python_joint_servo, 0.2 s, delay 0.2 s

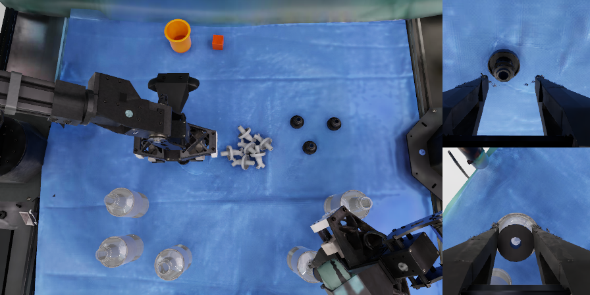R joints 30 -8 32 4 34 -4, -215 -129 171, -29 46 -84, 85 53 0, 26. L joints 1 10 28 -1 49 -90, 0 108 44, 0 -2 -100, 1 -100 2, 37. Camera -142 5 680, 24 4 -97, 1 -100 -4
right.servo_j([0.521, -0.136, 0.554, 0.075, 0.598, -0.061])
right.gripper.move(0.026)
left.servo_j([0.010, 0.177, 0.489, -0.012, 0.859, -1.564])
left.gripper.move(0.037)

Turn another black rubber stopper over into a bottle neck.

right.servo_j([0.522, -0.117, 0.584, 0.081, 0.548, -0.066])
right.gripper.move(0.000)
left.servo_j([0.010, 0.208, 0.509, -0.012, 0.833, -1.564])
left.gripper.move(0.038)
